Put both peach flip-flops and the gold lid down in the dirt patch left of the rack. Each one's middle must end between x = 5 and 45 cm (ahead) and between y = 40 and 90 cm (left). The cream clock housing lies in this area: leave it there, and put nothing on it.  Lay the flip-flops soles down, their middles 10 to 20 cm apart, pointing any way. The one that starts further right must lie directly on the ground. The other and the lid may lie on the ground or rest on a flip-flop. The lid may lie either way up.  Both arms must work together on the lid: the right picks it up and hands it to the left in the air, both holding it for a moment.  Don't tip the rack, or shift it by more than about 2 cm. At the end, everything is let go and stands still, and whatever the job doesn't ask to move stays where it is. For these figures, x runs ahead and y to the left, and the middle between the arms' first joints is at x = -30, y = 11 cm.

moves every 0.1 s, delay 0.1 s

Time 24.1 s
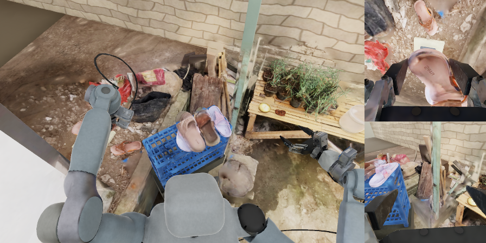C557 R604698365455528585589502546102e616712220 L413707374471592526472518406061e427636267

L493500503499496500490
L495500501
L498499500
hold
hold
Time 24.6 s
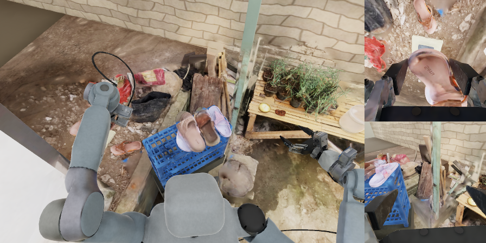C557 R604698365455528585589502546102e616712220 L411707375470592524475517405061e427636270

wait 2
L498506503e499500503
L498525510499500499490e498501513
L497553517497499498490e497502528
L494580518494499497490e495505541
L493599514493499497490e494509551
L491613505492498497490e493514556
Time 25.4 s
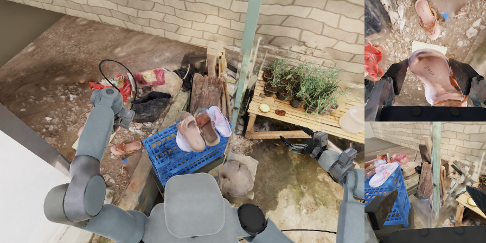C557 R604698365455528585589502546102e616712220 L410729383473594522477516404061e426637282

L491620494491498498490e493519560
L490619482491498498490e494523559
L492611471491499498490e494526554
L492599464492499499490e494527548
L494582462493500500490e495526540
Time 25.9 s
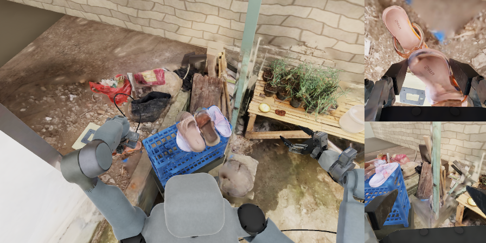C557 R604698365455528585589502546102e616712220 L405789378476597510481506402061e422648309

L495561465494500500490e496521529
L498536476496500500490e498513517
L499514489e499505507
L500503497
hold
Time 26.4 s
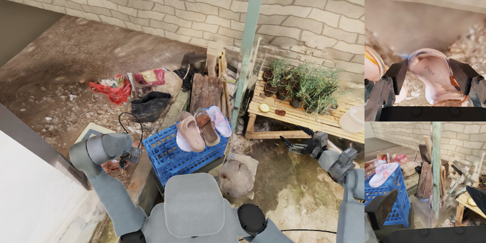C557 R604698365455528585589502546102e616712220 L404805368476597505481500402061e420655320

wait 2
L500505500
L500510500
R504508510499503500500 L500508499500500499522e487507501
R508516520497505499500 L500502500500500499522e485504497
R507522525496506499500 L502490501500500499523
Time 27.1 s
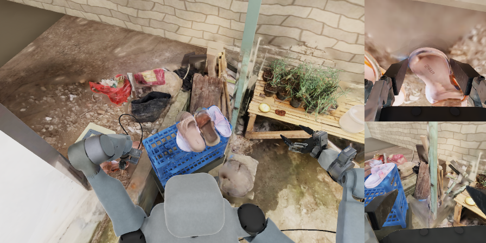C557 R606701369459530586591502542102e617711221 L404808368477597505481500402076e418655319

R507523526496507499500 L503481502500500500510
R506522523496506500500 L503479502
R506523524496506500500 L505475502501500498506e491489479
R508524526496507499500e516505518 L506470502501500497506e488488474
R507525526495506499500e518508521 L507466505502500496500
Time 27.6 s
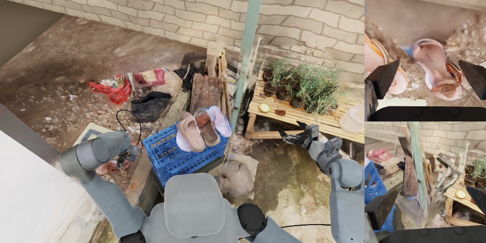C557 R610711381471535589595502530102e622710227 L404798368477597505481501402088e416652313

R503513516498503500500 L505479504501501497500
R504513516498504500500 L505478506502500496500
R509518523497507499500 L506471505502499494500
R507525527496506499500 L506463509503499493500
R503516515497503500500e511510517 L503477507502499496500
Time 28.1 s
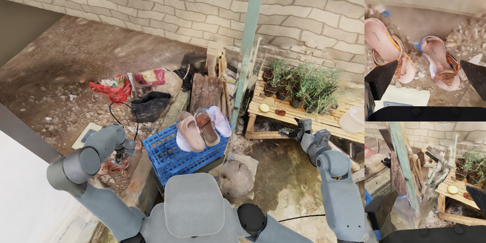C557 R614720392481540590598502520102e628711236 L407784370485599508482505402091e413647302

R504515516497504500500e512512518 L504477508502499496505
R509516523498507499500 L507471506502500493505
R508523527496507499500 L507463511504499492500
R505516516497504500500 L504476508502499495500
R505516516497504500500 L504477508502500495500
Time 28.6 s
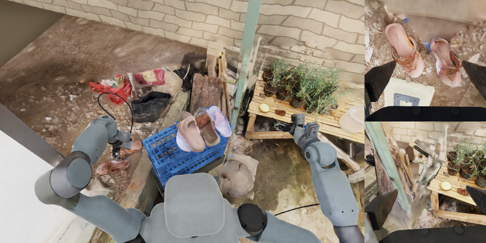C557 R616729403490546588599501510102e634714249 L409769374495599512484511402095e409645292

R510520522497506499500e511511527 L508470507502500493500
R507525527496506500500e513513533 L508462511503499492500
R505514516498504500500 L505476509503500495500
R504514516497503500500 L504477508503500495500
R508519522496504500500 L508470507502500493500
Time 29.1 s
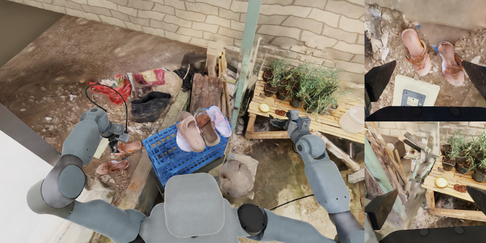C557 R620737413499550587600500501102e638717259 L412757377505599515486515402095e407645286

R506526526495504500500 L508462512503499492500
R506518515497503500500 L505476509503500495500
R504518515497502501500e503509519 L505477507503500495505
R507522521497503501500e504510526 L510470505502500493505
R506526525496502501500 L511463509503500493500
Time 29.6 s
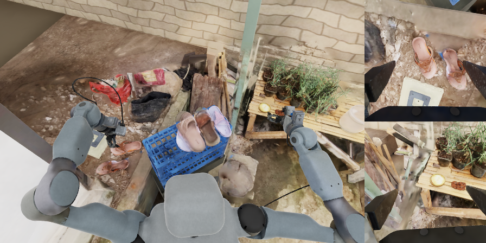C557 R622747423503555584600500496102e640719272 L415744380515597518489520403097e404646282

R505516515497502500500 L507476507503500496500
R506516515497502500500 L510478505502500495500
R506523521496502500500 L516473503502501493500
R507529525495503500500 L517467505503501492500
R506518515497502501500 L511478503502501495500
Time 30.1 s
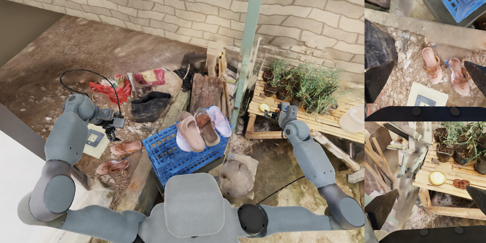C557 R624759435506561579600500492102e640721286 L422728382527594522492525404099e403646279

R505517515497502501500 L513480502502501495500e504497495
R507522521497503500500 L521474500502501493500e505496493
R505529525495503500500 L522469500503501493500
R506519514497502500500 L513481500502500496500
R507518514497502501500e497495518 L514481500502501495500
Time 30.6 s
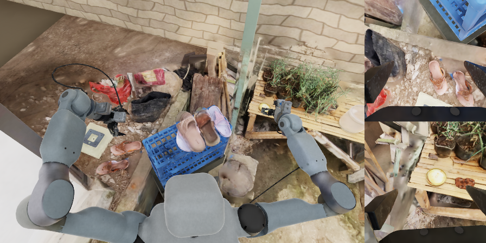C557 R625768444509565576599500489102e638722299 L429717383536590526494530405099e403646277

R508523520496503501500e495493526 L521475500502501493500
R507526525495503500500 L524468501503501492500
R506515516 L515480500502501496500
R506515514498502500500 L513482500502501496500
R507518517497502501500 L516479499501501495500
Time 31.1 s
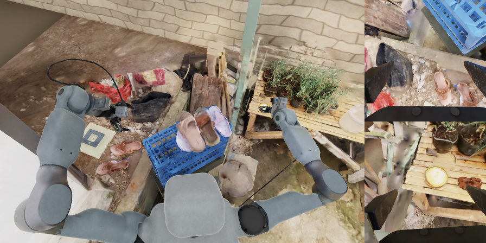C557 R627777452511569572599500485102e635721309 L437708383544585528496533406099e403646275

R504520517497501501500 L517477500502501495500
R507516513497502500500 L514482500502501495500
R505511507e495492512 L509489499501501497500
R503509506e495490511 L507491500501500498500e503498499
R505507506499501499500 L508490500501500498500
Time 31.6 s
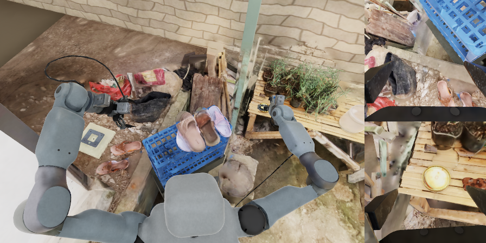C557 R628784459512572569599500483102e632720317 L443700383551581529497535406099e402646274

R503507506 L506491500501500498500
R502505506499501500500 L505492500
R502506505 L506492499501501498500
R502506504 L506493499
R502507503498501500500e496492508 L506493500500501498500
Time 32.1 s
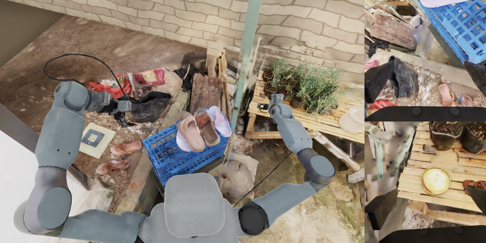C557 R629787462513572568598499482102e630719321 L445696383553579530498537407099e403646274

R502507504e495490509 L506493500
R502501503 L504496500
R502500501 L502498499
hold
hold
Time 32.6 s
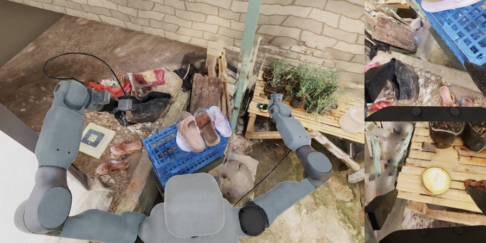C557 R629789463513574566598499481102e627717325 L447695383554579530498536407099e403646274

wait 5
R504511508500505500500
R508523515500511500500
R509530516499511500500
R510527513499510500500
R510522511500509500500
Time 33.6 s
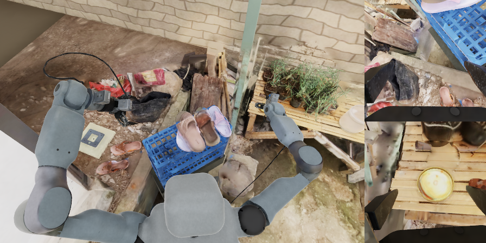C557 R631797469521574564595500469102e623719332 L447694383554579530498537407099e403646274

R506513506500505500500
R505512503e493498509
R505512503e493497509
R504512502499501498500
R504509502
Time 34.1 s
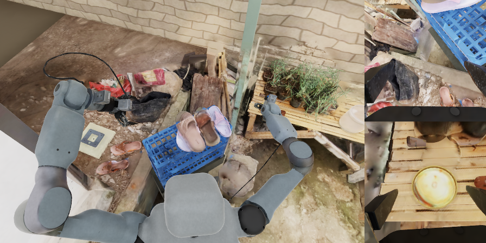C557 R633804472525573563593500463102e618721338 L447694383554579530498537407099e403646274

R502508501500501500500
R502508500
R502508500
R500508501
R501508501e495497506
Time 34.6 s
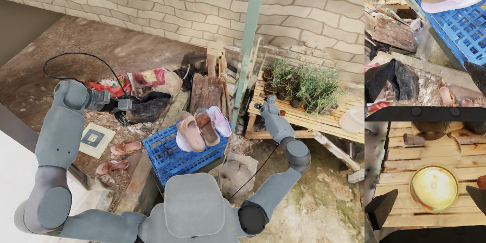C557 R634807473526573563592500462102e616722340 L447694383554579530498537407099e403646274

R501508500e495496506
R503503499499500499460
R502501500499501499460
R500500500500500500460
R500501499500500500460
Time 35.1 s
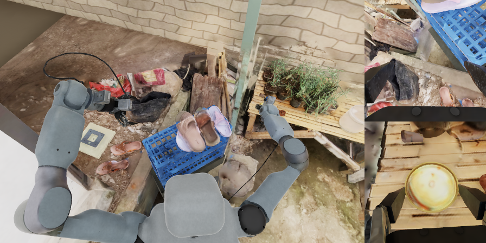C557 R634809474526573563592500462079e615721341 L447694383554579530498537407099e403646274

R502501499500500500460
R500501499500500500460
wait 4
R500489496
R498477493501499501490
R493467489503497503490
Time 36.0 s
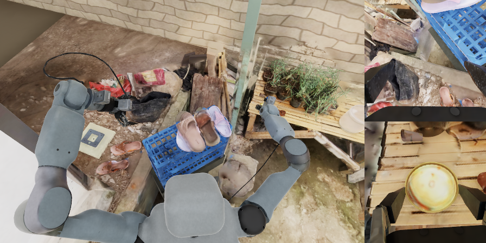C557 R634805472526573563592500462079e618719338 L447694383554579530498537407099e403646274

R489467485504495505490
R488472486504495505490
R486475484504495505490
R483474480505494506490
R483473478506494506490
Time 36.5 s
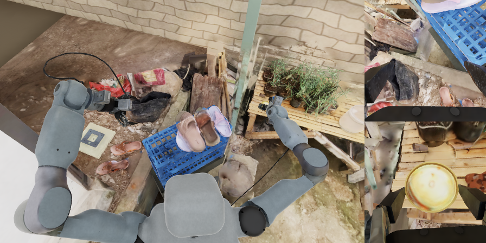C557 R631793464516571569594509468079e627715326 L447694383554579530498537407099e403646274

R487483487504496504490
R485483487503495504490
R483478481504494505490
R484473477505495506490
R486483487504496504490
